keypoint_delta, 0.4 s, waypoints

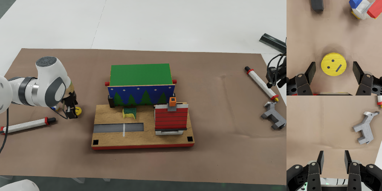R 516 562 445, 0 100 0, 100 0 4, 40. L -339 803 468, 0 100 0, -19 0 98, 78. Camera 827, 0 82 57, 100 0 0

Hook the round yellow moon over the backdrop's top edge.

R500500500496500500505500500 L500500500508500460493500539
